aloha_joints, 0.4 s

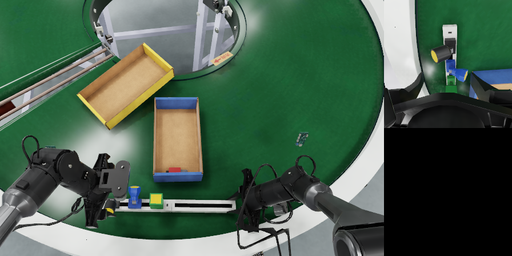R joints 4 93 -33 52 46 55, 212 -156 18, -1 55 -83, 100 -1 -1, 30. L joints -22 80 -54 -20 64 81, 213 147 113, -1 -32 -95, 100 -6 1, 77. Camera -2 2 850, 48 -6 -88, -2 -100 5
[-0.385, 1.399, -0.935, -0.347, 1.121, 1.412, 0.92, 0.063, 1.622, -0.577, 0.914, 0.803, 0.959, 0.36]

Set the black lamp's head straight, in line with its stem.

[-0.326, 1.372, -0.895, -0.387, 1.115, 1.458, 0.93, 0.064, 1.623, -0.574, 0.898, 0.775, 0.954, 0.00]
